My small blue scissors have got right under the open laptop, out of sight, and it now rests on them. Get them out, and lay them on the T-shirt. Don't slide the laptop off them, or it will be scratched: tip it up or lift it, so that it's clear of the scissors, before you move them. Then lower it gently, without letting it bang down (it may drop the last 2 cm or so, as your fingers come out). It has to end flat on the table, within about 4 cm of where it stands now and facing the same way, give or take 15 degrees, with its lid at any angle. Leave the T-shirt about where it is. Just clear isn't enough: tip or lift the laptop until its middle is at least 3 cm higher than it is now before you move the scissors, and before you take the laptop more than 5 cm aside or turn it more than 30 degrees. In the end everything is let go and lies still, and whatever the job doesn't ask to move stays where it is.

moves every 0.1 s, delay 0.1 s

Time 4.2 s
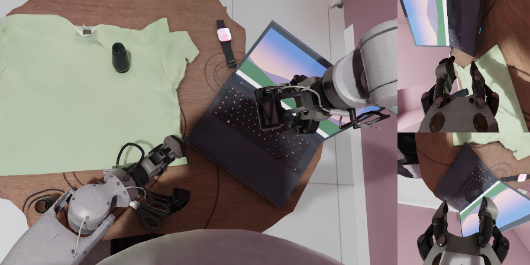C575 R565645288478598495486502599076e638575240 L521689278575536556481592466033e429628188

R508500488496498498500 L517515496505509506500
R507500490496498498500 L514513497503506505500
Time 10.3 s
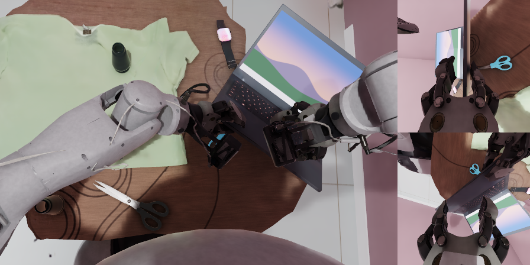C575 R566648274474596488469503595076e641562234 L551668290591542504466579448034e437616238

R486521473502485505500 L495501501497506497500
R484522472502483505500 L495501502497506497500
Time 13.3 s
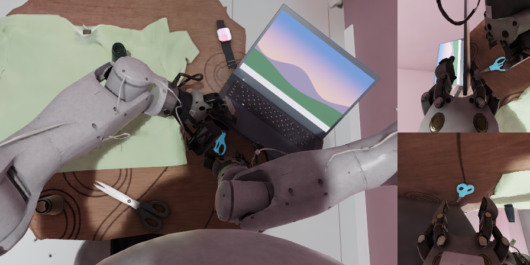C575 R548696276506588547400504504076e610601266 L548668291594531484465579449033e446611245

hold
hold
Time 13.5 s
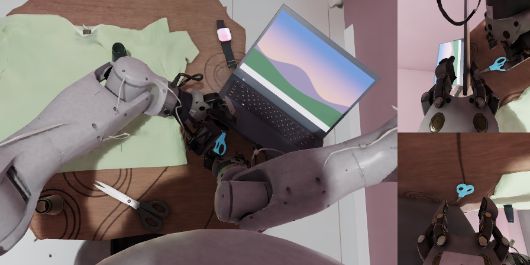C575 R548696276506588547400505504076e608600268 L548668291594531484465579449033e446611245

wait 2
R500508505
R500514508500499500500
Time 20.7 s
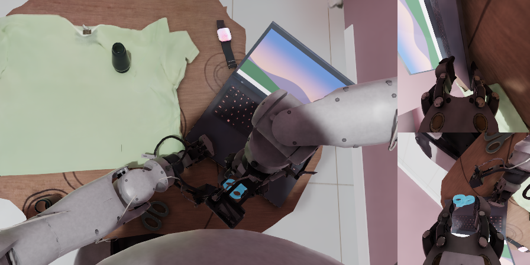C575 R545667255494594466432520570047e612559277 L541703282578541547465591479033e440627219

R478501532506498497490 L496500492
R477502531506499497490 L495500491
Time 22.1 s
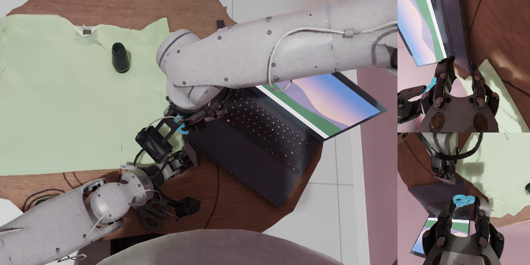C575 R518674291509599489431514571047e573561290 L529694274578541547465591479033e422622214

R476515521505497497490 L495482493
R474519520507497496490 L497485495
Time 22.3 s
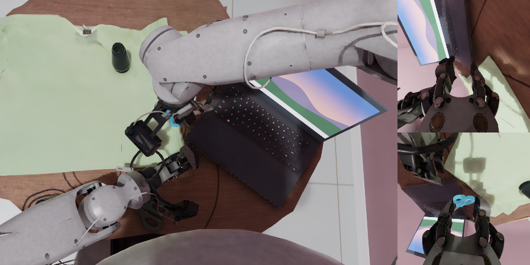C575 R514676294511599492431514571047e568563290 L528691273578541547465591479033e419621213

R476518516506498496490 L498487496
R476520511506497496490 L499493497
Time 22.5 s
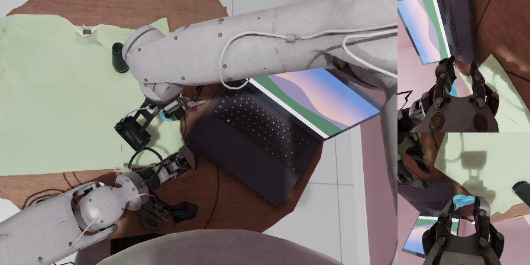C575 R508681299515599498430512570047e559568289 L527688273578541547465591479033e417620213

R476523511508496496490 L501498497
R478522507507495497490 L501501498
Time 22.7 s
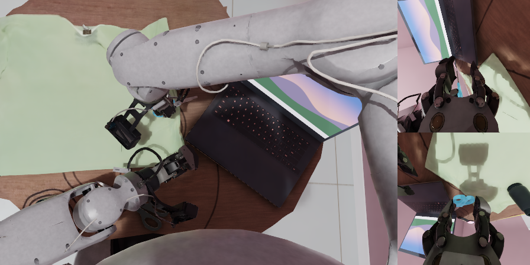C575 R504685301518598504428510569047e553572288 L527687273578541547465591479033e416620213

R477523504508495497490 L501501497
R475525503510494497490 L501501497
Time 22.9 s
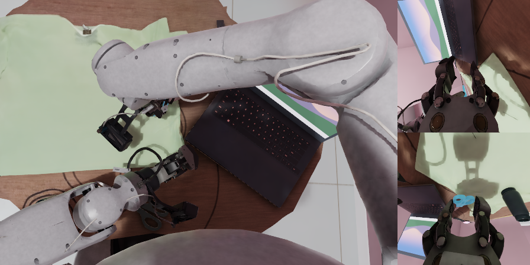C575 R500689303519598510426508567047e546576285 L527687273578541547465591479033e416620213

R479520499507495498490 L501501497
R482518496507494498490 L501501498
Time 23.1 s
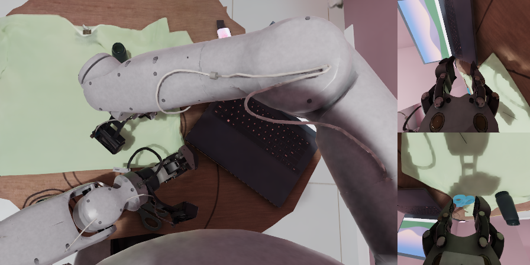C575 R496693303520597515424506565047e542579283 L527687273578541547465591479033e416620213

R483518500509494497490 L501501498
R485515495507495498490 L501500498
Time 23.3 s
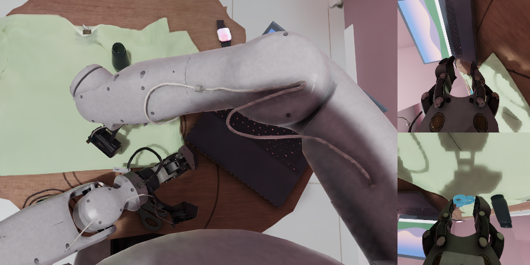C575 R493696303521595522421503562047e538583280 L527687273578541547465591479033e416620213

R491514496507494498490e492521487 L501500498
R496514499507494497490e496522489
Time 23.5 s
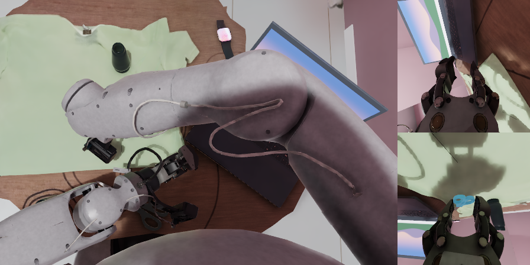C575 R490699303521594528419501558047e535587277 L527687272578541547465591479033e416620213

R498513494504496498490
R498510496
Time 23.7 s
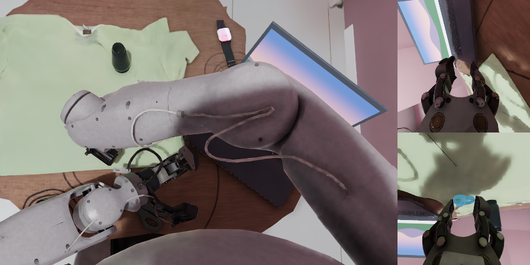C575 R489702302522592534416500555047e534591274 L527687272578541547465591479033e416620213

R500509500
R501508501
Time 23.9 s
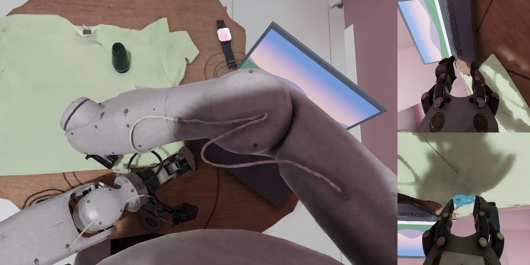C575 R489703302522591534416500554047e533592273 L527687272578541547465591479033e416620213

R500507501e503512495
R500507501e504513495
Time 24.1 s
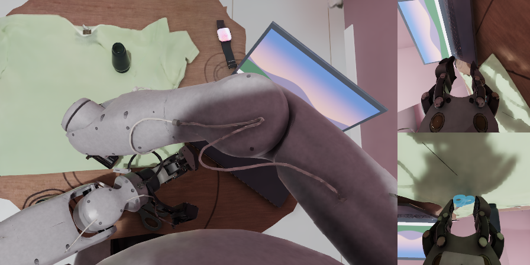C575 R489705302522591535415500553047e533594272 L527687272578541547465591479033e416620213

R502508499
R503508500
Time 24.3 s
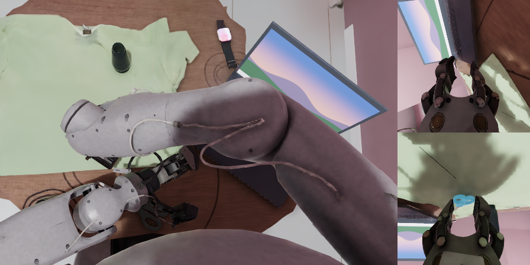C575 R489706301522591535416500554047e534596271 L527687272578541547465591479033e416620213

R502504501
R501502501
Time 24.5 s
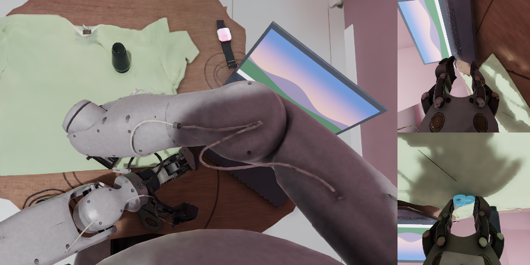C575 R489707302522591534416500554047e534597271 L527687272578541547465591479033e416620213

hold
hold
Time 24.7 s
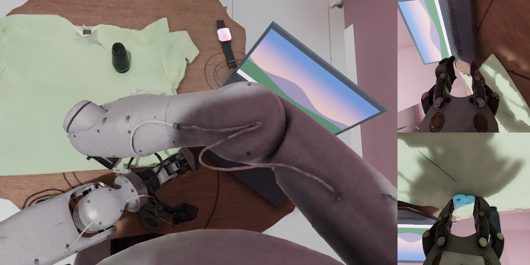C575 R489707302522591534416500554047e534597271 L527687272578541547465591479033e416620213

R500500501500500500523
R500500501500500500523
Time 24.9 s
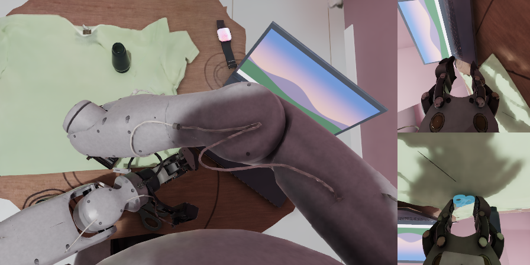C575 R489707302522591534416500554049e534597271 L527687272578541547465591479033e416620213

R501500501500500500520
R500500500500500500505
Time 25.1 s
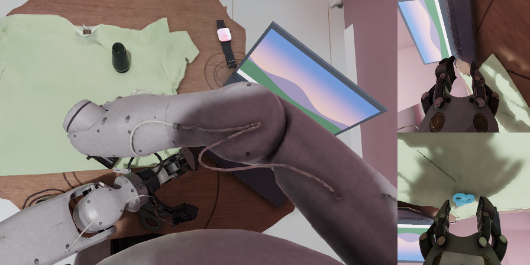C575 R489707302522591534416500554068e534597271 L527687272578541547465591479033e416620213

hold
hold
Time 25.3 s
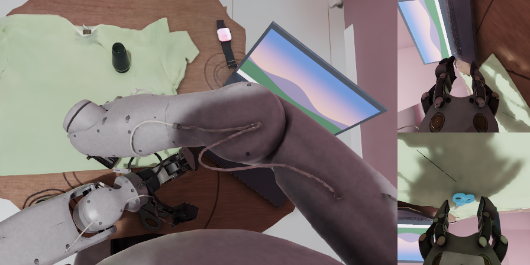C575 R489707302522591534416500554069e534597271 L527687272578541547465591479033e416620213

hold
R500492500
R500485500
R500468502
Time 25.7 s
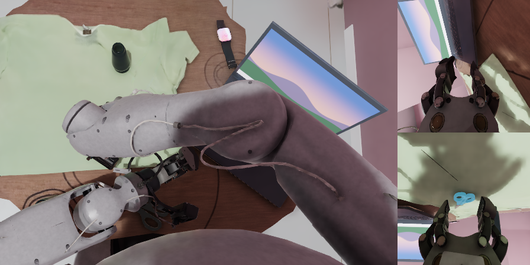C575 R489706301522591534416500554069e534596272 L527687272578541547465591479033e416620213

R500455503
R499451504e517474521
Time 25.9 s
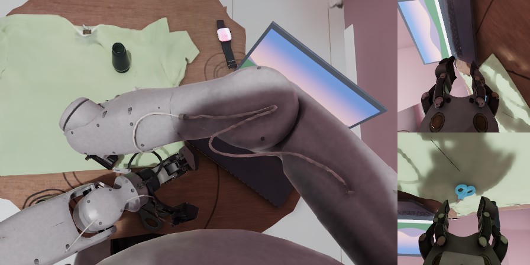C575 R490696301523591534416501554069e537590277 L527687272578541547465591479033e416620213

R499453504e516476517
R500474501
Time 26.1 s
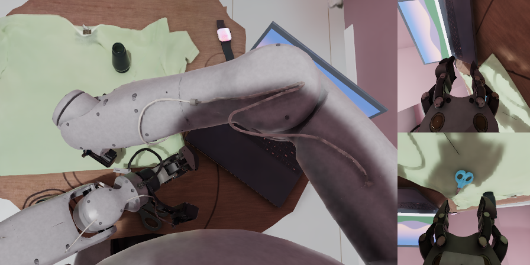C575 R489689301522591534416500554069e539586279 L527687272578541547465591479033e416620213

R499490502
hold
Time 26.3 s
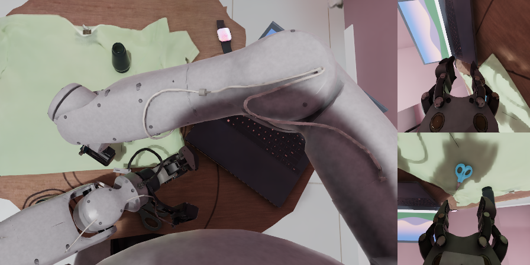C575 R489685302522591534416500554069e541583281 L527687272578541547465591479033e416620213

hold
hold
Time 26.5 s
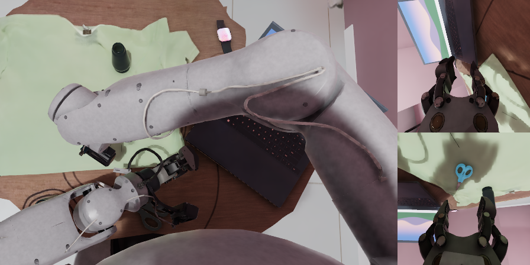C575 R489685302522591534416500554069e541583281 L527687272578541547465591479033e416620213

hold
hold
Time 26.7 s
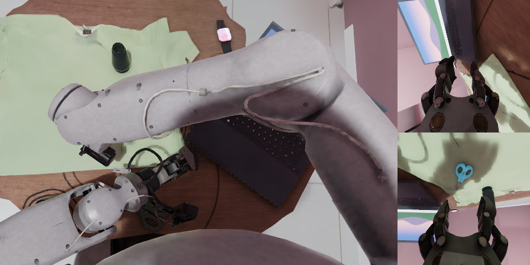C575 R489685302522591534416500554069e541583281 L527687272578541547465591479033e416620213

hold
hold
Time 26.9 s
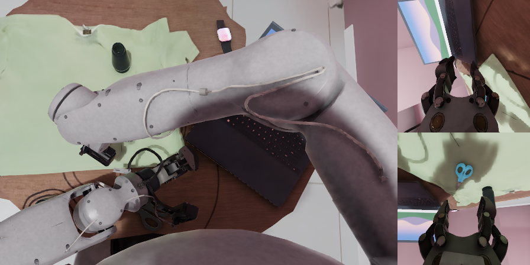C575 R489685302522591534416500554069e541583281 L527687272578541547465591479033e416620213

hold
hold
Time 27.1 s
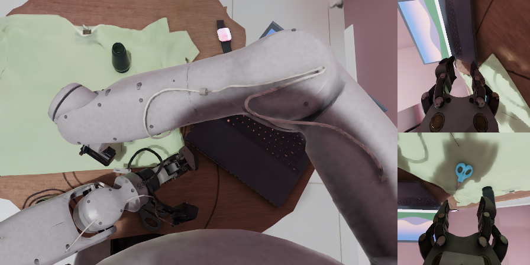C575 R489685302522591534416500554069e541583281 L527687272578541547465591479033e416620213

hold
hold
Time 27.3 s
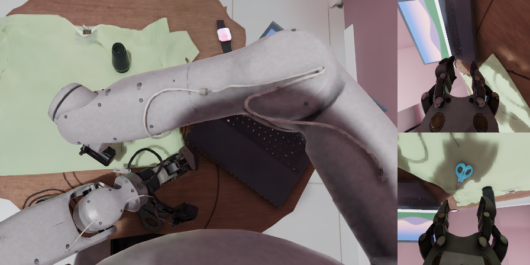C575 R489685302522591534416500554069e541583281 L527687272578541547465591479033e416620213

hold
hold
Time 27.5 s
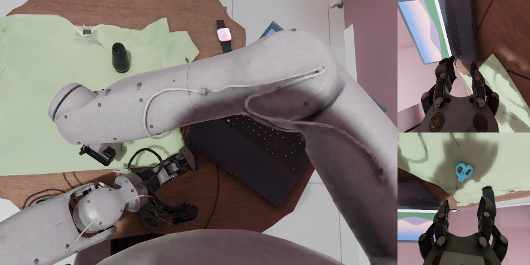C575 R489685302522591534416500554069e541583281 L527687272578541547465591479033e416620213

done
